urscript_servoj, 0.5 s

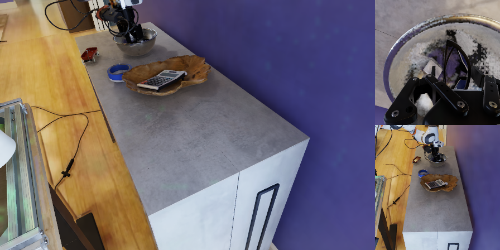R joints 54 59 -14 -77 10 139 23, 547 505 35, 10 -1 -100, -29 96 -3, 69. Camera 206 -532 432, 38 67 -64, 84 -53 -6
servoj([0.9476, 1.0213, -0.2473, -1.3518, 0.1770, 2.4266, 0.4019])
rq_move(54)

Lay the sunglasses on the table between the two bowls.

servoj([0.9214, 1.0400, -0.2210, -1.3305, 0.1892, 2.4497, 0.3650])
rq_move(56)
